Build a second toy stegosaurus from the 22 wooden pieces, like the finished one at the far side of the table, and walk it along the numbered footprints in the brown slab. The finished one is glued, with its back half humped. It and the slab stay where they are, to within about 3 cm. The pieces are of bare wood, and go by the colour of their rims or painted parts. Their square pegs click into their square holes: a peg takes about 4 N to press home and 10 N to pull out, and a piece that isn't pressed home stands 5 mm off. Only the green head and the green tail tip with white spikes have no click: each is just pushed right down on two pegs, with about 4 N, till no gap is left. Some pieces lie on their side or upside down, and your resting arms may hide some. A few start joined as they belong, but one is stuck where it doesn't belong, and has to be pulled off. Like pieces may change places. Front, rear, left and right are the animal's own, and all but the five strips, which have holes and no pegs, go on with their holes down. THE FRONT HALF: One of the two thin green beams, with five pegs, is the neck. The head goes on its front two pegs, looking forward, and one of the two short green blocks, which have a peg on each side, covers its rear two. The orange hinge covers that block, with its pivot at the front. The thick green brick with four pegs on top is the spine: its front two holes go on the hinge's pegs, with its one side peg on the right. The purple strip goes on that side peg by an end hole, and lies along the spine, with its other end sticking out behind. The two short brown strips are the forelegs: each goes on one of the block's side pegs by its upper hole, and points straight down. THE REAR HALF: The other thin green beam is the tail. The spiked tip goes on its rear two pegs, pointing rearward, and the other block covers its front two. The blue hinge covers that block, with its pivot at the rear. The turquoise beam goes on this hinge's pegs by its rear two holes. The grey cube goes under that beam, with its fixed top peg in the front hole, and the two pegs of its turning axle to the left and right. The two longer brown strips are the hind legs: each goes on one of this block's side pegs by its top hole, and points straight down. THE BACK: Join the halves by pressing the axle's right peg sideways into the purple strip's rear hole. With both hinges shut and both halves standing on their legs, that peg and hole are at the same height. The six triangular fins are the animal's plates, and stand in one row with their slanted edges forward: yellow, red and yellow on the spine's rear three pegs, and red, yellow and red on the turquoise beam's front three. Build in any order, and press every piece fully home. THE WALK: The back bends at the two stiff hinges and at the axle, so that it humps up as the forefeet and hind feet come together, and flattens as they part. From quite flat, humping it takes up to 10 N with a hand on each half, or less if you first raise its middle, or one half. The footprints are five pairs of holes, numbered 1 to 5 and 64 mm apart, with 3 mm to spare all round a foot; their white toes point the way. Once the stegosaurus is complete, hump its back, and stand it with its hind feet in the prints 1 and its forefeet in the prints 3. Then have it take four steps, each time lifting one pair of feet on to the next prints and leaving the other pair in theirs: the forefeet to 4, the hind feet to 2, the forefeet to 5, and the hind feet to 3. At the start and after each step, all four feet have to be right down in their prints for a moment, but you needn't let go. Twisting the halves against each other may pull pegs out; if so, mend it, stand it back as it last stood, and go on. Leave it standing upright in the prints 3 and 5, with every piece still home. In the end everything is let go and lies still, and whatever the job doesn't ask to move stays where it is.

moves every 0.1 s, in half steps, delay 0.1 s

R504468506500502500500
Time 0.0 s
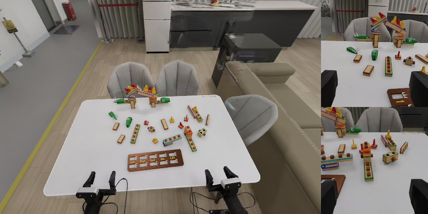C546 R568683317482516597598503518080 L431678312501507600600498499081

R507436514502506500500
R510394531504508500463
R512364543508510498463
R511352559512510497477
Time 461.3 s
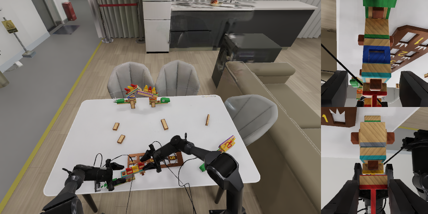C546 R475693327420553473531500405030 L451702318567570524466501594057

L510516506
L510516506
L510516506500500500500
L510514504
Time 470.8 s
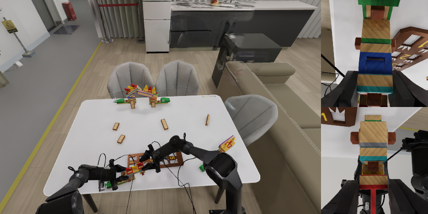C546 R474694327419553473533501405031 L454705319568570523466502594031

R504510500
R504512500
R504512502
R504518502
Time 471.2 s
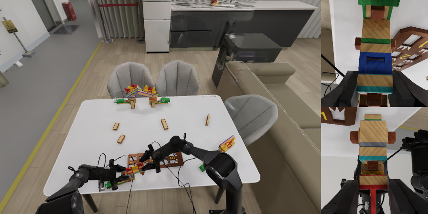C546 R474694327419552473533501406031 L454705319568570523466502594031

R504522504498502496490
R506526504498502494490
R504524506498502494490
R504524506498502494490
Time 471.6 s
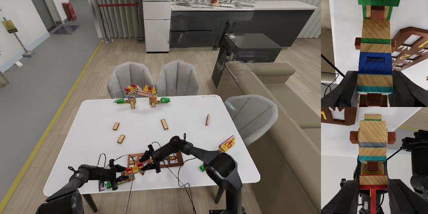C546 R474694327419552473533501406031 L454705319568570523466502594031

R504524504498502494490
R504524504
R504524504
R504522504
R504520504
R504520504
R504518504
R504516504
R504516504
R502514504
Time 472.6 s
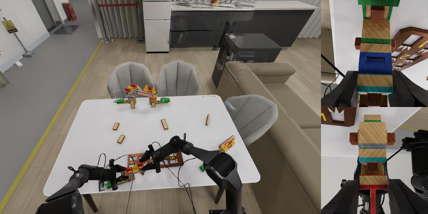C546 R474695327420553473532500405031 L454705319568570523466502594031

R500508500
R502496500
R502496500
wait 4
R504514502502500498490 L492510498498498504490
R508532504500502494490 L486520497498498508490
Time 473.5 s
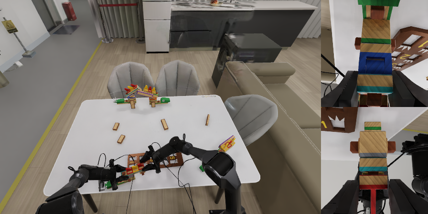C546 R474697327420554473532500405031 L454705319568570523466502594031

R512550509501504488490 L480528497497496512490
R515568513501506484490 L476536497495496516490
R519570513501506484490 L476536497495496516490
R521574511501504482490 L476534497495496516490
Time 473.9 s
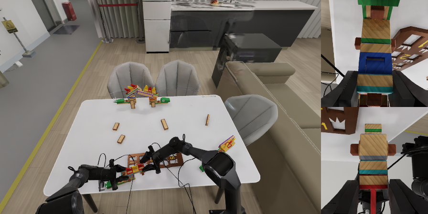C546 R474698327420554473532501405031 L454705319568570523466502594032

R521572511501504482490 L476534497495496514490
R519570511499506482490 L476532497495496514490
R519570511499506482490 L478532497495496514490
R519570511499506482490 L478534497495496514490
R514552507499504488490 L482526497495496512490
R510536504498502492490 L486522497498496508490
R508528502498502494490 L488518497498498508490
R506520502498500496490 L488516497498498506490
R506518500 L490514497498498506490
R504514500498500498490 L492512498
R504508502 L494510498498500504490
R502504502498500500490 L496506500498498502490
R502498502 L496504500
R500494500498500502490 L498502500500500500490
R500490500 L500500500
R500490500
R500492500
R500492500
R500492500
R500492500
R500492500
R500492500
R500492500
R500492500
R500492500
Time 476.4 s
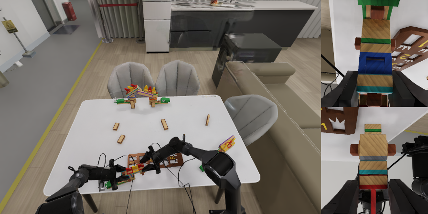C546 R474698327420554473532500405031 L454705319568570523466502594031

R500494500
R500494500
R500494500
R500494502
R498494502
R498496502
R498496502
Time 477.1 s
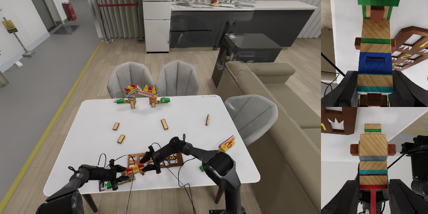C546 R475698327421554472532499405031 L454705319568570523466502594031

R498496502
R498496502
R498496502
R498496502
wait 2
R500498500 L498500500500500500531
R500500500 L500500500500500500531
R500500500500500500522 L492494498500500500525
R496502494500498500522 L488486497500498498506
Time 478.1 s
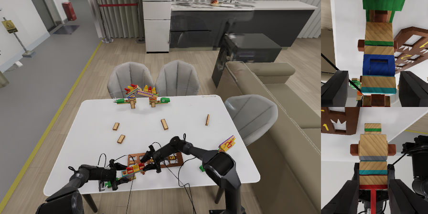C546 R475697328420554473532500405033 L454706319568570523466502594060

R502496494500498500518 L480476495
R508496492 L478466491
R522488497 L476460491
R534484502 L477458489500500498500
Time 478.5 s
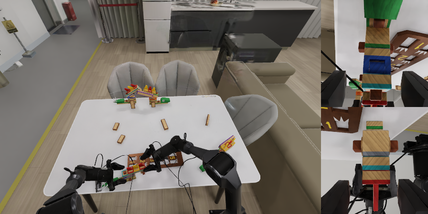C546 R476695329420553474531501405051 L449703318567570523465502594061

R550472505500498496500 L480464491504504506500
R562466505500498492500 L484468493509508512500
R550478499498498492500 L490478496507506510500
R558492495501496484500 L492484498509510512500
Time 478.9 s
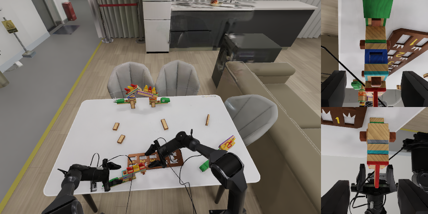C546 R484688332420554475532502405051 L446699316563574524469496595061

R570504496503496478500 L490486499511514515500
R576508498505496474500 L490488501513516517500
R584522496508496468510 L488488501517522519500
R586534494510496462510 L488490503519526521500
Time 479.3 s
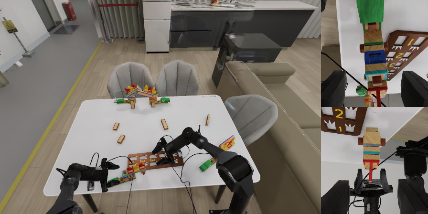C546 R496686333427564475535504406055 L444698315559578523477489597061

R568536493508496468505 L490492505517522519500
R570542496508496466500 L488492507517522521500
R576546496510496462500 L486492509519524523500
R562542493508498468500 L485492511517520519500
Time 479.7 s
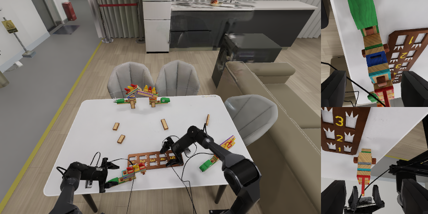C546 R507689333439577479538505408060 L442698314554582521492481598061

R570542496508498466500 L483492515519520521500
R578544500510496462500 L481490517521522525500
R566540501510498468500 L481492517519518523500
R572540504510496466500 L479490519521520523500
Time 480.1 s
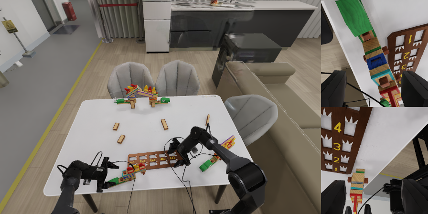C546 R518691333453586483541505409060 L441697314548585520507474596061

R580540504512496463500 L477488521523522525500
R570538506510498466500 L481488521521518523500
R578536508512498465500 L479486523523518525500
R585534512514498461500 L475486527525520527500
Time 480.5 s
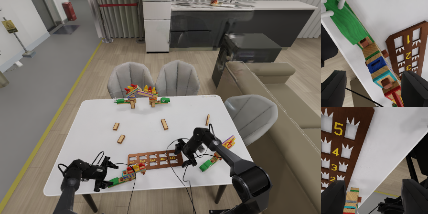C546 R527693334466593488543504410060 L439697314542588521520469593061

R574532512512498467500 L477486527523518523500
R579530516514496463500 L475482529523520525500
R587528518516496461500 L474480531525522529500
R575526518514496465500 L476480531523516525500
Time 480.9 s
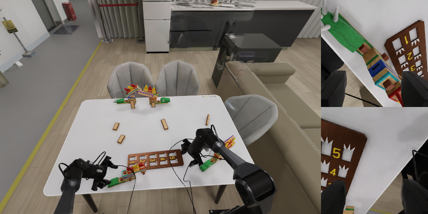C546 R538693335481598494545503411060 L437696315536591522536465587061

R581522522516496463500 L474478531525518525500
R589520525518496459500 L472476535527520527500
R579520524516496465500 L474476533525518525500
R585514528518494463500 L474474535527520527500
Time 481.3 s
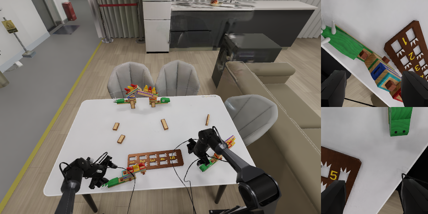C546 R549693337496600501546503411060 L435694316530592524549463579061

R590510533522494459500 L474470537529522529500
R579510530520492463500 L474472537527518527500
R584508534520492461500 L474468541529518529500
R590504539522490459500 L472464543530520532500
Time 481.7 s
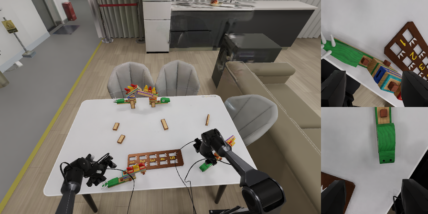C546 R559692338510599507547502412060 L433692317523593528561464570061

R580506536520490463500 L474464541529516527500
R584506540522490459500 L474460543531520530500
R590506545522488457500 L472456545534522532500
R574508542520488463500 L474460545531518528500
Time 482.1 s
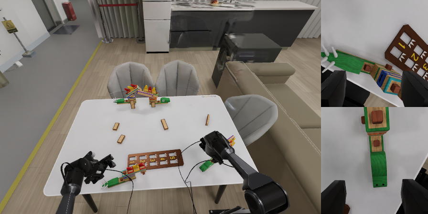C546 R571691340525596515548501412060 L431690319516593532572466560061

R572518544518486465500 L474454547533520530500
R574528544518484465500 L474446549534522534500
R568542543514484469500 L473438553540526538500
R556552543511484473500 L471432555542528540500
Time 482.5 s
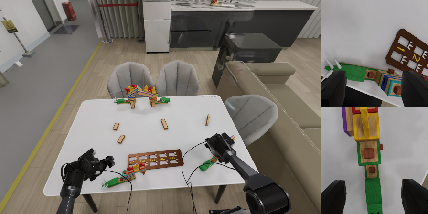C546 R581693343536591522549501413060 L429686321510592538583471547061

R538556538507484478500 L473430555542528540500
R528558533503482482500 L473426555542528540500
R519544527503482486500 L475424555542526538500
R513530525501482486500 L477426553540524536500
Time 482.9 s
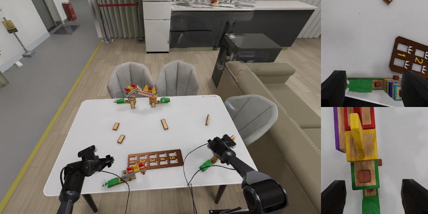C546 R585699345539589524549502413060 L427681323503588547593481530061

R511520523501484488500 L479432551538520532500
R509518520501484486500 L481436549537516528500
R509518520501484486500 L484436547535514526500
R509518520501484486500 L484436547535512524500
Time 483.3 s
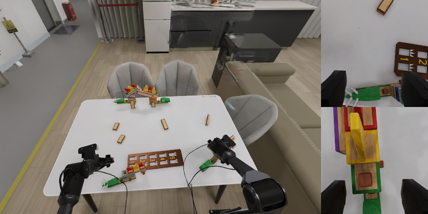C546 R585700345540588525550502413060 L426677325499585552598489519061

R507512518501484488500 L486440545533508520500
R505504514500488492500 L486440545533510520500
R504500508500492494500 L486440545535512522500
R504498504500496496500 L486444545535512522500
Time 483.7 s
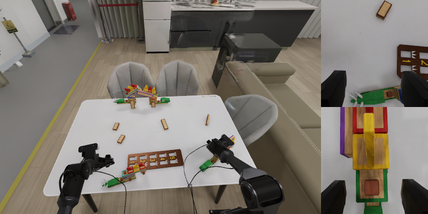C546 R586702347541587528554501416060 L426675326497583555599494515061

R502498502 L488450545535510522500
L488456541531506516500
L488458539527504513500
L490458538526502509500
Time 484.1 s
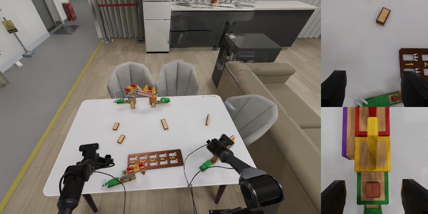C546 R586702348542586528555500417060 L425674327495581559599499510061

L490458538526502509500
L490458538526502509500
L492460536524502507500
L494466530520502505500
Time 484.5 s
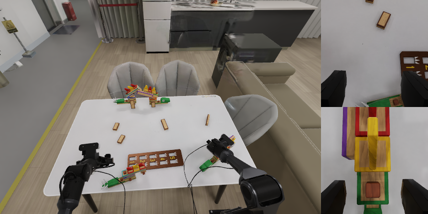C546 R586702348542586528555500417060 L425673329494578562600500510061

L497472522516502503500
L497480516512502503500
L498488508506500502500
L498494504
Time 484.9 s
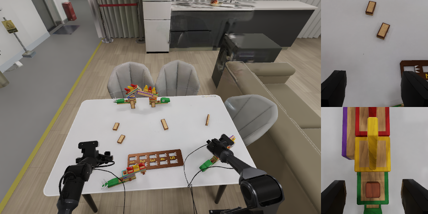C546 R586702348542586528555500417060 L424670331493574567600502508061

hold
hold
hold
R504510502
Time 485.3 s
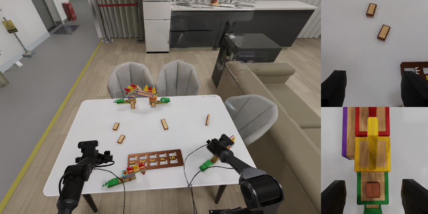C546 R586702348542586528555500417060 L424669331493574567600502509061

R510520506
R510518506
R514520507
R514520507
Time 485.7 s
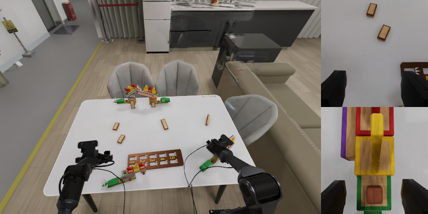C546 R586705349541587528557500418060 L424669331493574567600502509061

R514520505
R514518505
R510510503
R510510503
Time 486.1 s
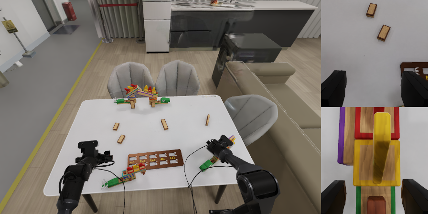C546 R588707350541587528557500418060 L424669331493574567600502509061

R510512503
R512516505
R510512503
R508506500
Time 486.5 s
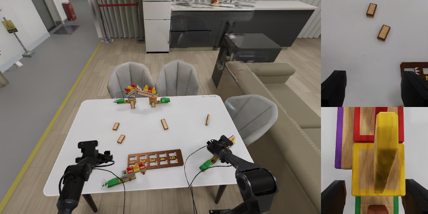C546 R589709350541587528557500418060 L424669331493574567600502509061

R506502498
R506500498
R506500498
R506500498
R504500498
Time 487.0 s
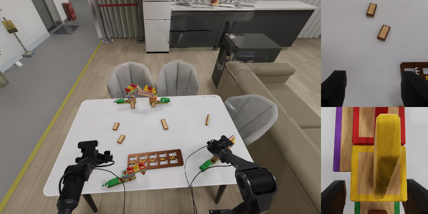C546 R589710350541587528556500417060 L424669331493574567600502509061

hold
hold
hold
hold
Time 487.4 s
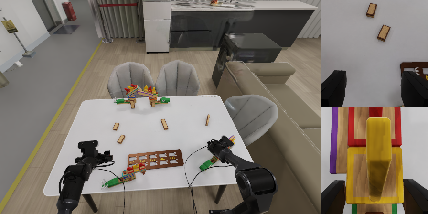C546 R589710350542587528556500417060 L424669331493574567600502509061

R500498500500500500460
R500498500500500500460
R500488500500500500460
R500478502502500500470
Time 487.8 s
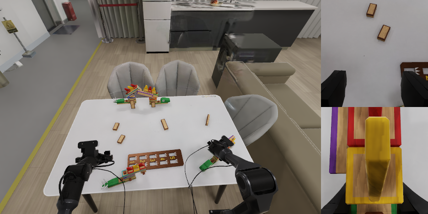C546 R590710350542587528556500417031 L424669331493574567600502509061

R500474502502500500470
R500472502502500500470
R502454504
R504434508
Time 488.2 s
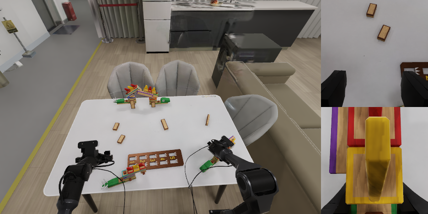C546 R589709349541587526556499417031 L424669331493574567600502509061

R501426510
R502426508
R500436506
R498444504
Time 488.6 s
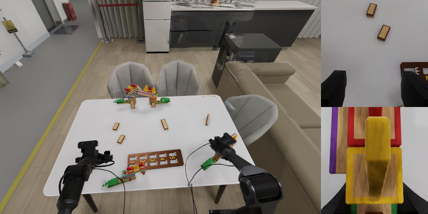C546 R590700349541587526556499417031 L424669331493574567600502509061

R498458506
R498468508
R497474510
R497476512506498498490
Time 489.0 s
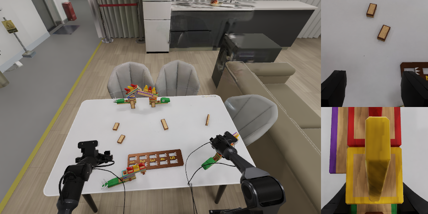C546 R590698349542587525555498417031 L424669331493574567600502509061

R497476512506498498490
R497480510
R498488508
R498494504
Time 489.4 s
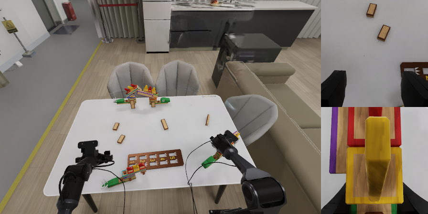C546 R590696350542587527555500417031 L424669331493574567600502509061

hold
hold
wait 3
R478492501498492506490 L503490526494504500500
R456484502495484512490 L503482554488508499500
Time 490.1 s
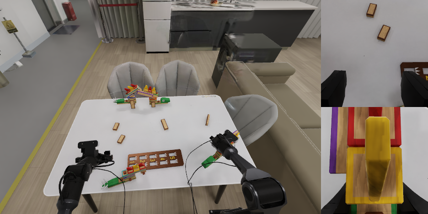C546 R589695350542587528556500417031 L424668333493574567600502509061

R438488503493476516490 L504494572482512503500
R430496502493474518490 L506516574478514503500
R426502502493474520490 L506528574476514503500
R448504501497482514490 L508520546482510499500
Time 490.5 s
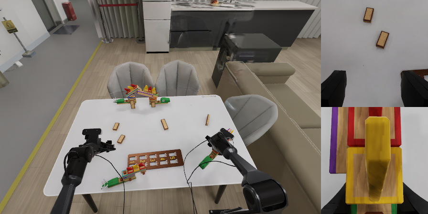C546 R580693350531591529567500426031 L424669347495580560600505502061

R446502501497482516490 L510524545484510499500
R440502503497480518490 L512530549484512499500
R428500504497476520490 L513536559482514501500
R444500503499482516490 L512526537486510499500
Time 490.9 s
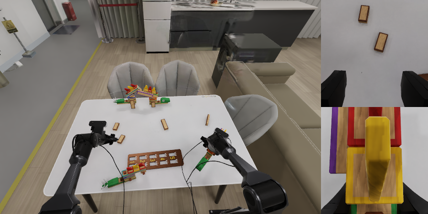C546 R572693350522593529575502434031 L424674358497585553600506496061

R442498503501482518490 L510528533486510499500
R436498503501480520490 L512532537484512499500
R422496504503476522490 L514540547482514499500
R438494507503482518490 L513526527486510497500
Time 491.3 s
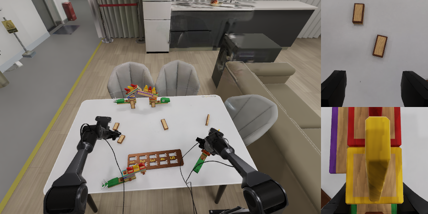C546 R565693349513595528582505443031 L425682367499589546599506490061

R436492507505482520490 L513528523488510497500
R430490506505480522490 L513532527488512497500
R420488506505476524490 L514540535486514497500
R433488509507482522490 L515524519488510497500
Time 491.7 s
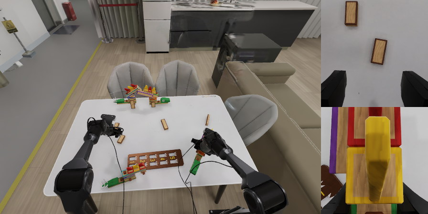C546 R557693348504596528588510453031 L426692375501592540599505484061

R432486507507482522490 L515524513488510497500
R424482504507480524490 L515528517488510497500
R416480504507476526490 L515534521488512497500
R404474501508472530490 L517540517486512495500
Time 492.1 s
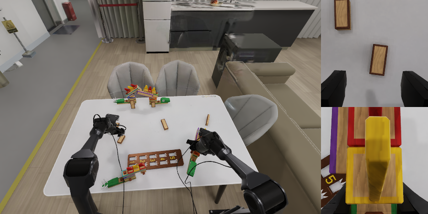C546 R548691347494596527592515464031 L426702382503594534598505479061

R396468499510470533490 L517536515488512495500
R412470502510476531490 L516516505490510496500
R410466499510476533490 L516506499492508496500
R404462497512474533490 L514500497494506496500
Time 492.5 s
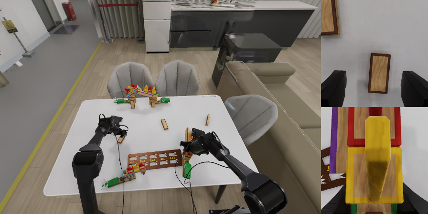C546 R538689345481595526595524481031 L427713386505596528597503474061

R412464500510480531490 L514490495496506496500
R408456497512478533490 L512486493496504496500
R402452495512476537490 L512484493498504496500
R414454498512482535490 L512478493
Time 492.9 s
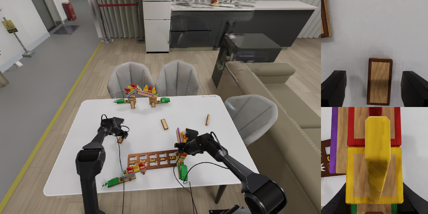C546 R527686342469592524594533497031 L428719387505597525596502473061

R410448495514480537490 L512468491
R410446493514482537490 L512458493
R418448496512484535490 L510452493
R424448498512488535490 L510452493
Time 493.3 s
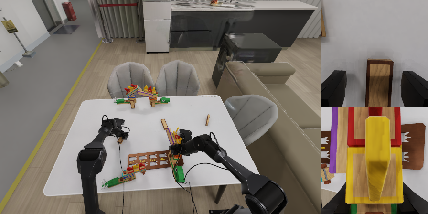C546 R517682339457588521590541513031 L428721387506597524596501472061

R430450498510490533490 L510452491
R434450501510494531490 L510454491
R448456505509500528490 L508458490
R452458508507502528490 L505470488
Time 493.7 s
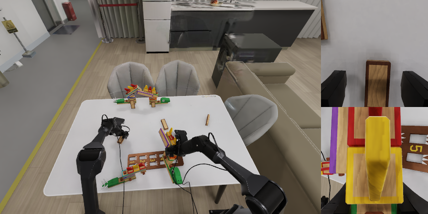C546 R511680336450584520586546523031 L429717388507596526596501472061

R454458508507502528490 L503486488
R452460506505502528490 L500498492
R454460506505502528490 L500504494
R456464508505502528490 L500506496
